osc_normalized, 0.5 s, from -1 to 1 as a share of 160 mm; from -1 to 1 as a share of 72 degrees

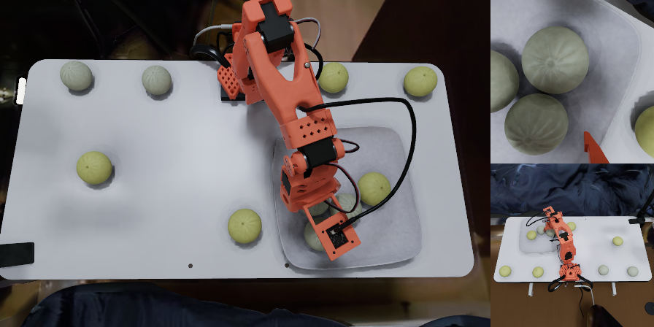R 224 87 58, 26 8 -96, 41 -91 3, 62. Camera 269 -19 531, -23 3 -97, 2 100 2

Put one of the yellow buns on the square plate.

[0.088, -0.539, 0.060, 0.054, 0.161, -0.675, -0.24]
